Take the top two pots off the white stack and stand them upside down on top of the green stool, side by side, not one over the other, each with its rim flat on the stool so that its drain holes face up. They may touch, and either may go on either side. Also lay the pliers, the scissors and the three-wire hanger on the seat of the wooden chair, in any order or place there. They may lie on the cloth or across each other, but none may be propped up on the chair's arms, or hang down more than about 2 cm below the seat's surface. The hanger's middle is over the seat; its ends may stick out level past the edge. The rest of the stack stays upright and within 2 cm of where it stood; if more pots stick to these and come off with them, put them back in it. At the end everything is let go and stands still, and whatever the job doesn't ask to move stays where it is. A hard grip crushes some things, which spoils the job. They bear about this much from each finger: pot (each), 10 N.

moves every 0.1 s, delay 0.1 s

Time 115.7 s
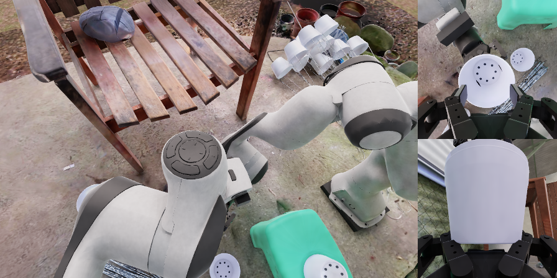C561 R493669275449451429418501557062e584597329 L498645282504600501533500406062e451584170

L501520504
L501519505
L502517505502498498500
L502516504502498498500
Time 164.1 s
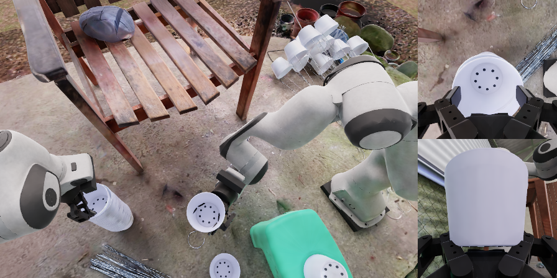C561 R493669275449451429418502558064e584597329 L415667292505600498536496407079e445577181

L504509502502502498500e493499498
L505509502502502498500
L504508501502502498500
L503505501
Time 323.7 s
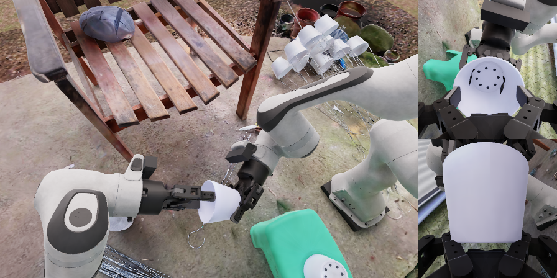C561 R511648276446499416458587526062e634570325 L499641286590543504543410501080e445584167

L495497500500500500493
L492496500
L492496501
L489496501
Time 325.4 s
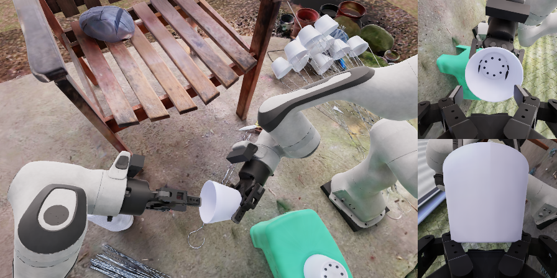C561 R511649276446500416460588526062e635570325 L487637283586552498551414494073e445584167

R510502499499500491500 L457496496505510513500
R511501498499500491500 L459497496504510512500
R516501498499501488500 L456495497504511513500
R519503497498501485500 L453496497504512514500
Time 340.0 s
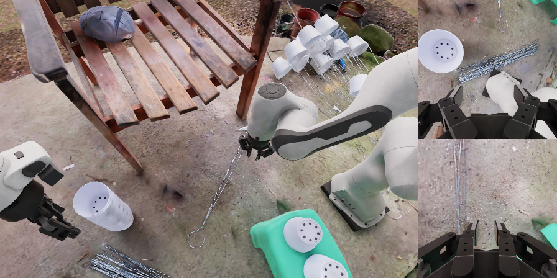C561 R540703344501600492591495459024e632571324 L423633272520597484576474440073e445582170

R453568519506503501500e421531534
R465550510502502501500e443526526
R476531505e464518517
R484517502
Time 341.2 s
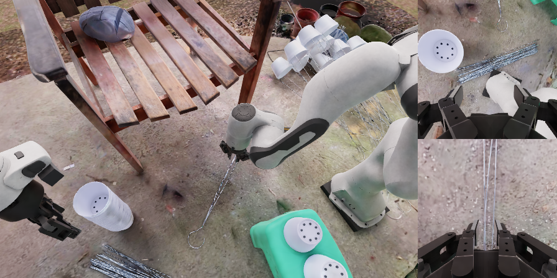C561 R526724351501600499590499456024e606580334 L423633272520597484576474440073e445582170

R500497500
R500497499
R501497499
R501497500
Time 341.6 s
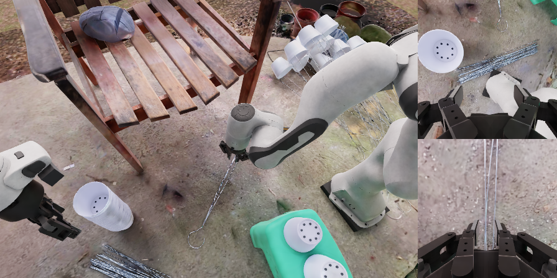C561 R525724350500600499590499456024e606580334 L423633272520597484576474440073e445582170

R502497500
R502497500
R502497500
R502497500
R502498500
R503499500
R503500500
R503500499
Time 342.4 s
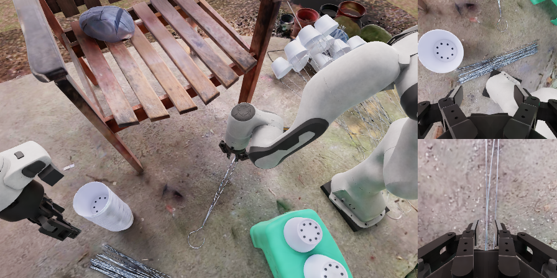C561 R525724351500600500590500456024e606580334 L423633272520597484576474440073e445582170

R503500499
R503500499
R502500500
hold
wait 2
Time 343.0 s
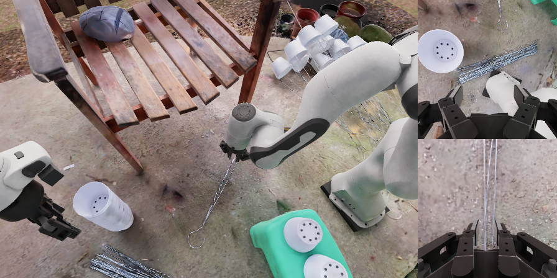C561 R526724350500600500590500456024e607580334 L423633272520597484576474440073e445582170

hold
R500505500
R500509500
R499518501
R498525501
R496528502
R495530502
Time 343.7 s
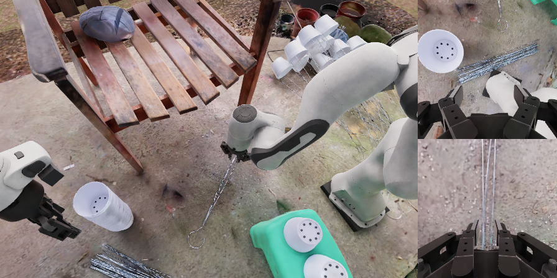C561 R527726350500600500590500456024e605581334 L423633272520597484576474440073e445582170

R495528502
R494525502
R493521502
R492517502
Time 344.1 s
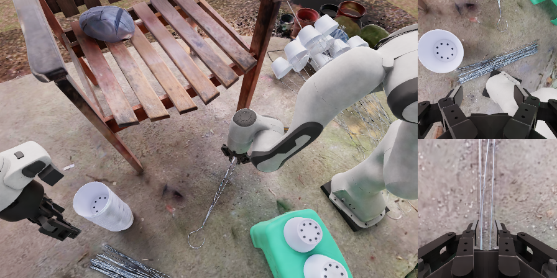C561 R528732350500600499590499456024e602583336 L423633272520597484576474440073e445582170

R491517502
R491517502
R490516502
R490515502
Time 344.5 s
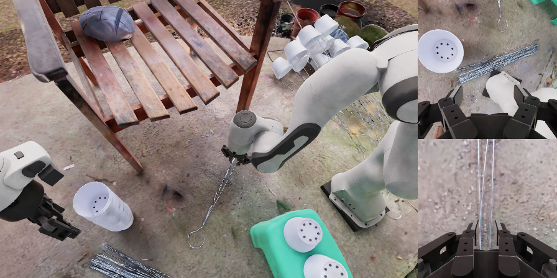C561 R528734350500600499590499456024e601584336 L423633272520597484576474440073e445582170

R490514502
R490512502
R489511502
R489511502
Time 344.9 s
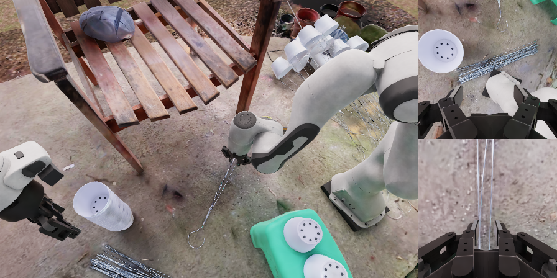C561 R528735350500600499590499456024e600585337 L423633272520597484576474440073e445582170

R489510502
R489510502
R490510502
R493508501
R496505501
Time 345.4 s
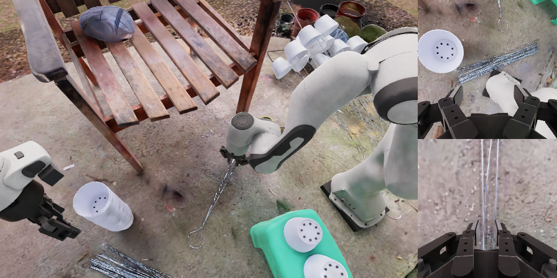C561 R526737350500600500590500456024e598586337 L423633272520597484576474440073e445582170

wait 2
R501499500
R502499500
R502499500
R502499500
R502499500
R502499500
R502499500
R502499500
R502499500
R502499500
R502499500
R502499500
R502499500
R502499500
R502499500
R502499500500500500476
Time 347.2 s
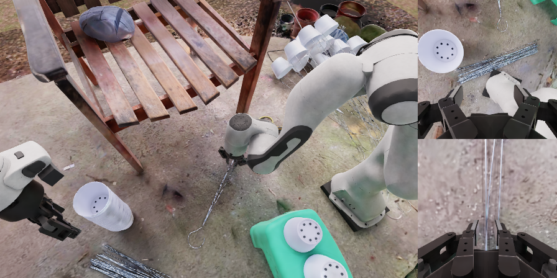C561 R525738351500600500590500456024e597587337 L423633272520597484576474440073e445582170

R502499500500500500476
R502499500500500500477
R500500500500500500492
hold
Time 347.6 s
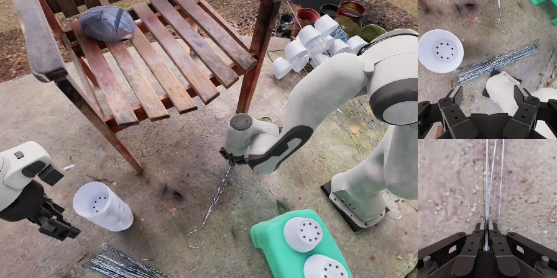C561 R526737351500600500590500456003e597586337 L423633272520597484576474440073e445582170

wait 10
R500495500
R500491500
R500481499
R500470499
R500453496
R500439492
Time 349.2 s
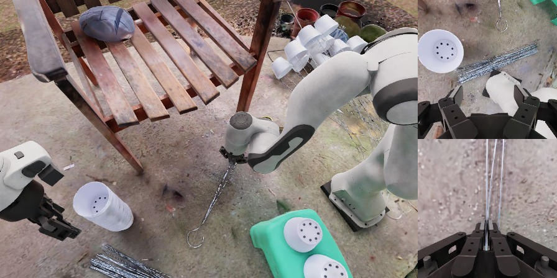C561 R525734351500600500590500456003e599585336 L423633272520597484576474440073e445582170

R501427486
R502420482498502501497
R503416478498503501497
R504415476497503501497
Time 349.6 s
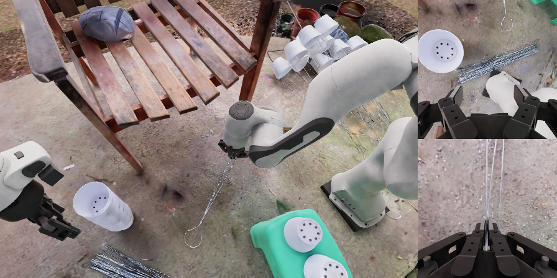C561 R523715350501600502590500456003e611578331 L423633272520597484576474440073e445582170

R503416474497503501497
R501417473497503501497
R498417471496503501497
R495417469495503501497
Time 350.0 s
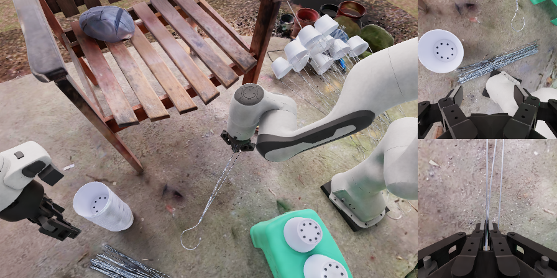C561 R525688345500600504589502454003e628571323 L423633272520597484576474440073e445582170

R494418468495503500497
R493418467495503500497
R491419468495503500497
R489420469494502501497
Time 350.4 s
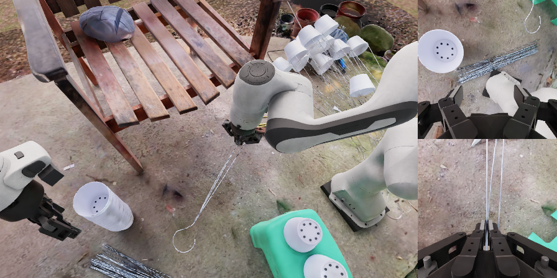C561 R524664341501600505587502450003e638570319 L423633272520597484576474440073e445582170

R484423476494502501497
R479425483494502501497
R472433496493501500497
R466440507493500500497
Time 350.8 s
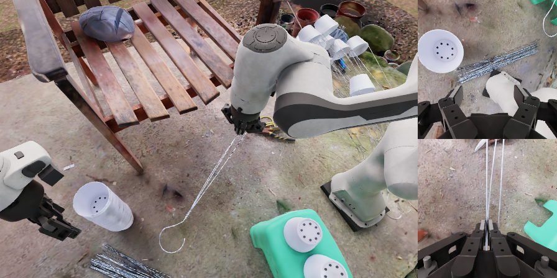C561 R521641339499600506585504447003e640570318 L423633272520597484576474440073e445582170

R462456519493499499497
R460471527494499498497
R460481530494497498497
R462489532495496498497
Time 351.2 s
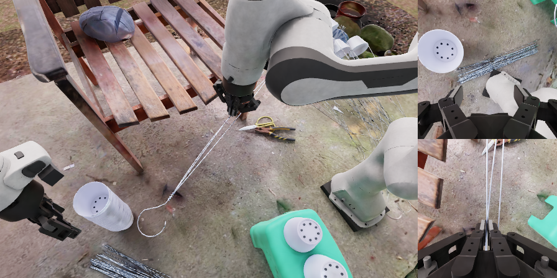C561 R514629347498600503583503444003e633571321 L423633272520597484576474440073e445582170

R464492534496495498497
R466492536497495498497
R473493525497495498497
R474494526497494499497
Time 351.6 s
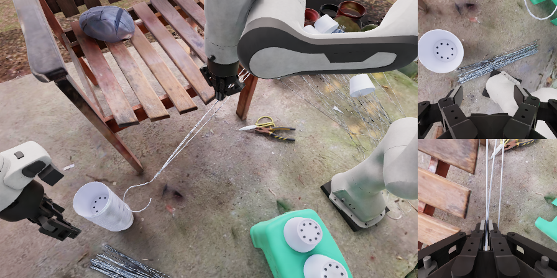C561 R506628360499600502582502443003e622573327 L423633272520597484576474440073e445582170

R475495528497494499497
R474495534497494499497
R477496528497495499497
R477497530497495500497
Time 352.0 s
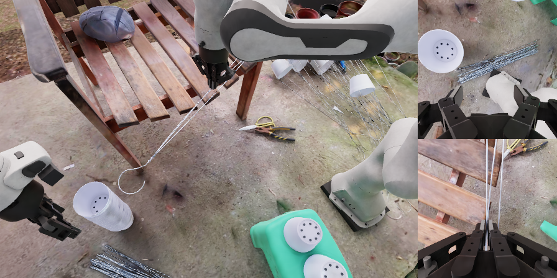C561 R501628370500600502582501443003e615576332 L423633272520597484576474440073e445582170

R477499532497494500497
R477499536498494500497
R480498528498494500497
R481501529497494500497
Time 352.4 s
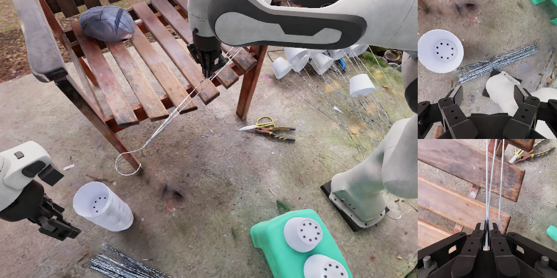C561 R497629382500600502582502443003e608580337 L423633272520597484576474440073e445582170

R482503528497494500497
R482503527497494500497
R484502520497494500497
R485503515498494500497
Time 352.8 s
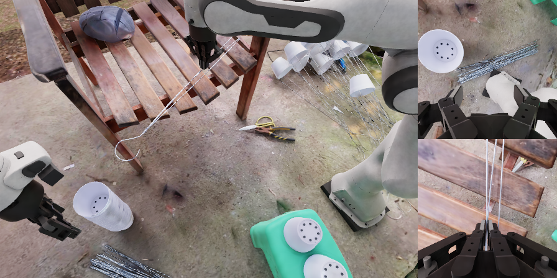C561 R495631391500600502582501443003e603584341 L423633272520597484576474440073e445582170

R487504511498494500497
R488504509498494500497
R489503507497494500497
R490502505497495500497
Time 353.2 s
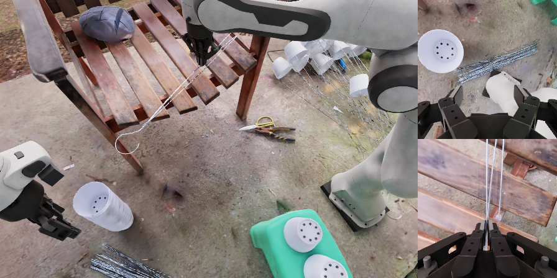C561 R493633396500600502582501443003e600586344 L423633272520597484576474440073e445582170

R490502503497495500497
R491503502498494501497
R491504501498494501497
R491504500498494501497
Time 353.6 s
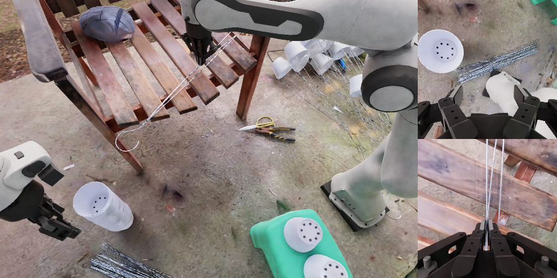C561 R493635398501600502582500443003e599588345 L423633272520597484576474440073e445582170

R491503499498494501497
R490503498498494501497
R490501497498494502497
R490501497498494502497
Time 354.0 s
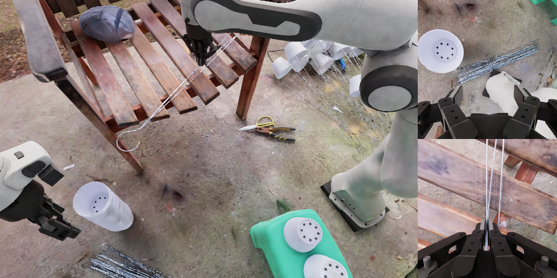C561 R493636398501600501582500443003e598588345 L423633272520597484576474440073e445582170

R490501497498494502497
R491501497498494502497
R491501497498495502497
R492500497498496501497
R493499496498497501497
R494499495498498501497
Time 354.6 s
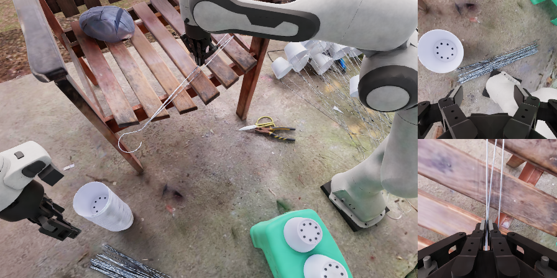C561 R491636399500600502585501447003e597589346 L423633272520597484576474440073e445582170

R496499495
R499499495
R501499495
R501499496
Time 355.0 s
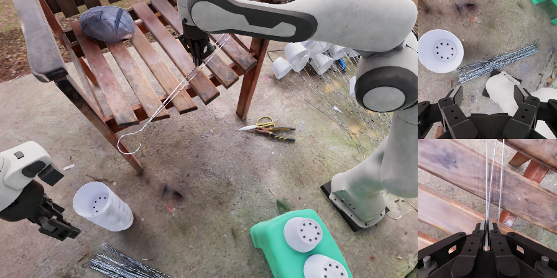C561 R490636398500600501585501448003e597590346 L423633272520597484576474440073e445582170

R501499497
R501499498
hold
hold
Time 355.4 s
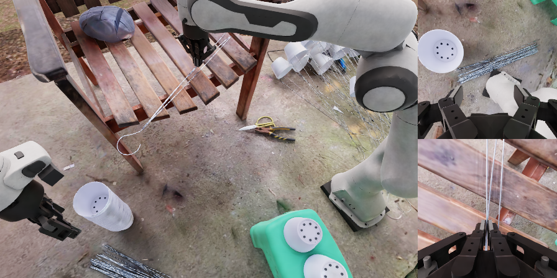C561 R490636397500600500585500448003e597590346 L423633272520597484576474440073e445582170

hold
R501500500500500500519
R501500501500500500519
R501500501500500500519
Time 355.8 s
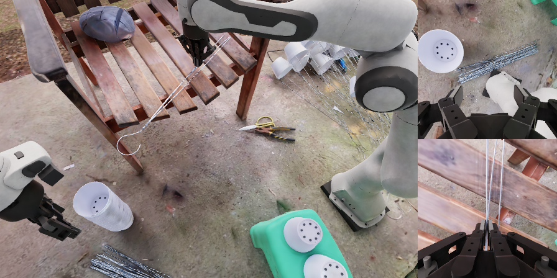C561 R490636397500600500585500448015e597590346 L423633272520597484576474440073e445582170

R501500501500500500507
hold
hold
hold
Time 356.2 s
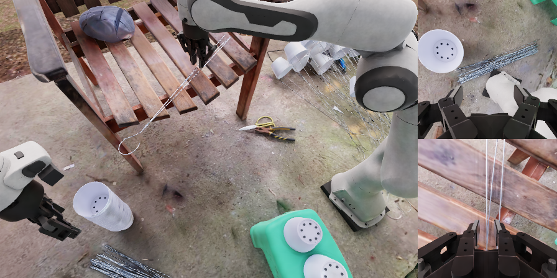C561 R490636398500600500585500448022e597590346 L423633272520597484576474440073e445582170

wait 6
R501496499
R502493498
R507487494
R512481490
R522478482
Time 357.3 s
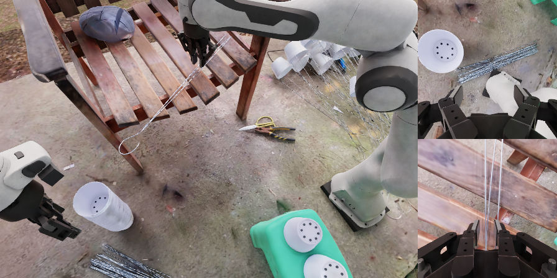C561 R491634397500600500585500448022e598589345 L423633272520597484576474440073e445582170

R531477475
R529484476
R536491473
R540497472
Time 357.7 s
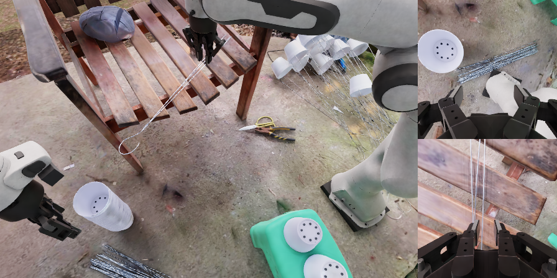C561 R498627392500600500586500448022e604583342 L423633272520597484576474440073e445582170

R544501470
R548504469
R550506469
R552508469
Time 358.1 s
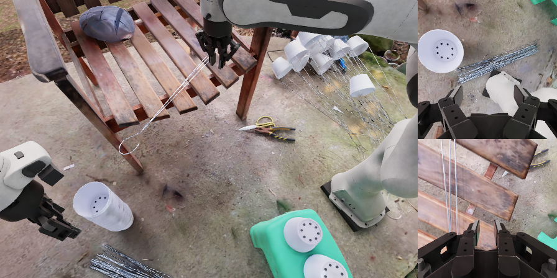C561 R509626384501600499586498449022e615576335 L423633272520597484576474440073e445582170

R541508477
R541512479
R541515481
R545519480
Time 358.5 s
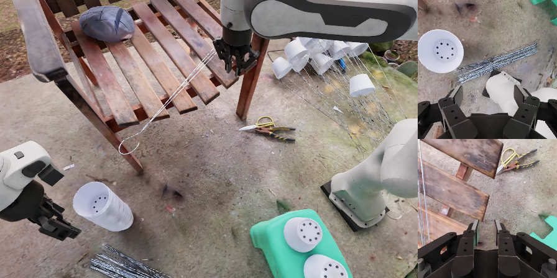C561 R520627378502600499586498449022e628572328 L423633272520597484576474440073e445582170

R537516485
R539518486501501502540
R540520487501501502540
R544524487501501503540
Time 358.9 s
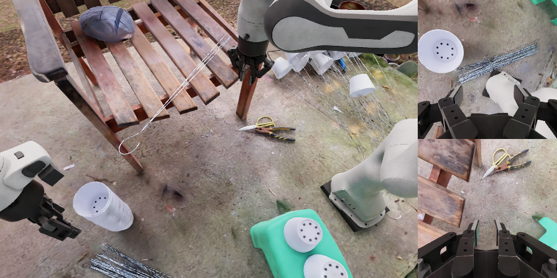C561 R530631373502600499585498448036e637570323 L423633272520597484576474440073e445582170

R537520489500501503540
R539522490500501503532
R540524491501502503520
R542527492501502503507
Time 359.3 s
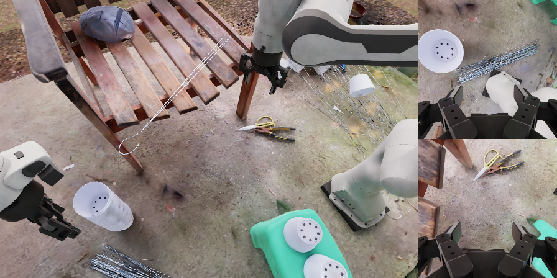C561 R539636371503600499585498447077e645570318 L423633272520597484576474440073e445582170

R544532493501506503500
R545534494501508503500
R537529495501509503500
R533530498501514503500
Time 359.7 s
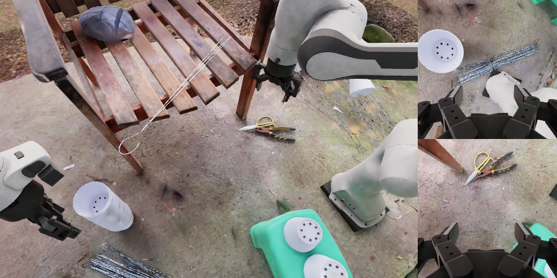C561 R551645369503600500582497443080e654571313 L423633272520597484576474440073e445582170

R530531500501519503500
R528535504501524503500
R526537506501527503500
R525538508501529503500
